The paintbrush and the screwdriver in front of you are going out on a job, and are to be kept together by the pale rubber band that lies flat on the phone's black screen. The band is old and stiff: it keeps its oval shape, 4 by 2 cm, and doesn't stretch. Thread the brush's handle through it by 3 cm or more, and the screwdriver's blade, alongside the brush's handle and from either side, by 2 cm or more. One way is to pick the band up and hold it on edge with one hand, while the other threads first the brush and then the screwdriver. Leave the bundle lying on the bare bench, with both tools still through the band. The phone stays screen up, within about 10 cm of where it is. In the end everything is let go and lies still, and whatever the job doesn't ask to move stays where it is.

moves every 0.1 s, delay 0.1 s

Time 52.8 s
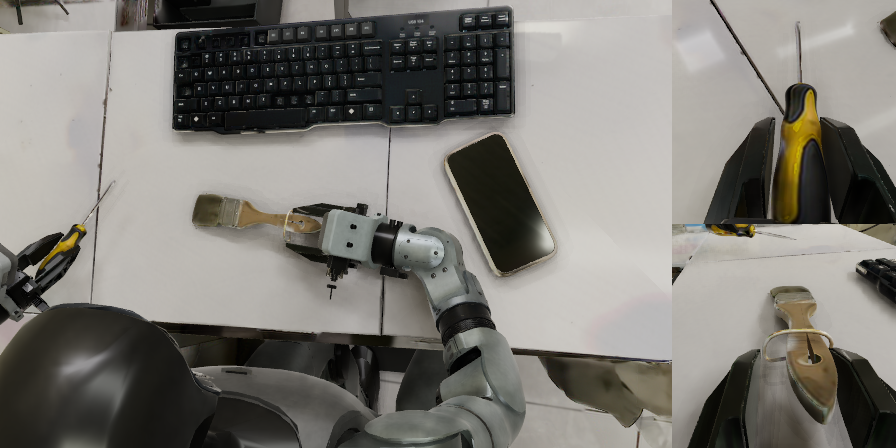C576 R437705265403515518519505598036e496672222 L365701261550556566581497441025e370647208

L513490506504511501490
L514491506503512501490
L516491506503514502490
L514491505503511501490
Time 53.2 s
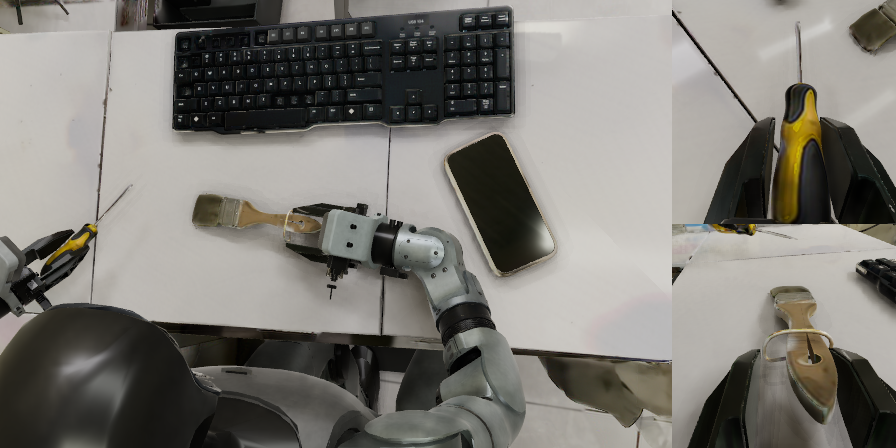C576 R437705265403515518519505598036e496672222 L370699261558556559572497431025e369646209

L514492505503511501490
L515492505504512501490
L517493505503514501490
L514493505503512501490
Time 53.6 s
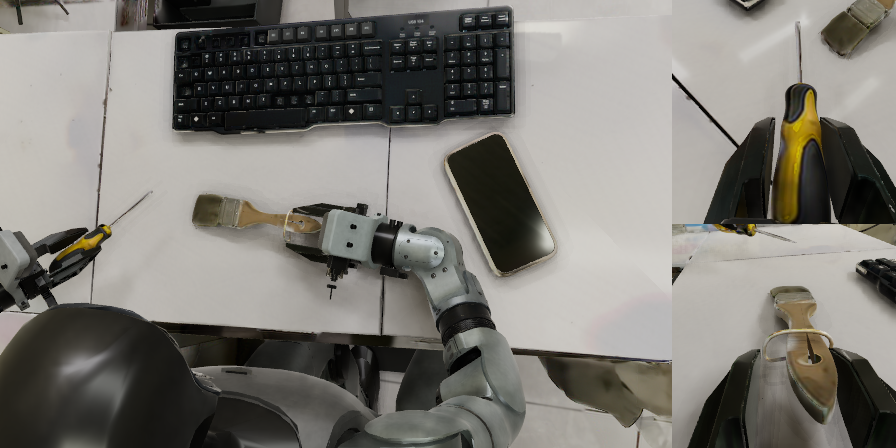C576 R437705265403515518519505598036e496672222 L376699261566557550562497421025e369645211

L514494505503512501490
L515494504503512501490
L517494505503513501490
L514494504503511501490
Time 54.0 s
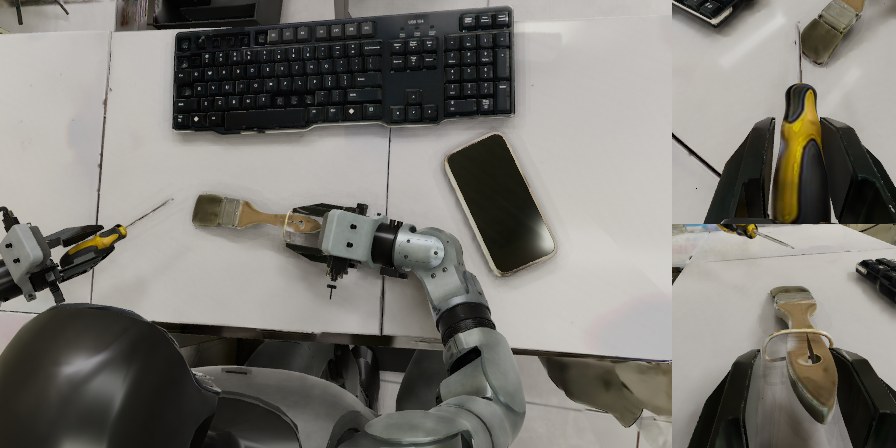C576 R437705265403515518519505598036e496672222 L381698262572557540550497413025e369646213

L514495504503512501490
L515495504503513501490
L517495505503514500490
L514496503503511500490
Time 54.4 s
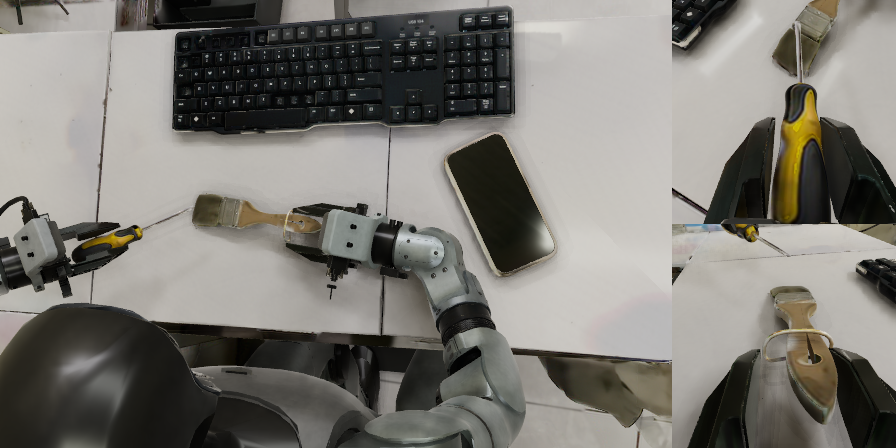C576 R437705265403515518519505598036e496672222 L386698262577557529537498407025e369646215

L514496503502511500490
L516497503502512500490
L518497504503513500490
L514497503502511500490
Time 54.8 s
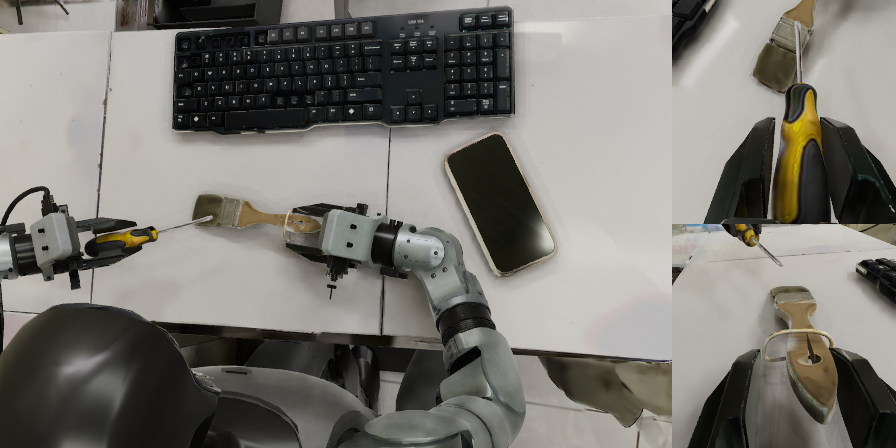C576 R437705265403515518519505598036e496672222 L391698262580558517523498403025e369647218

L514497502502511500490
L515497503502512500490
L517497503503512500490
L515497503503511500490
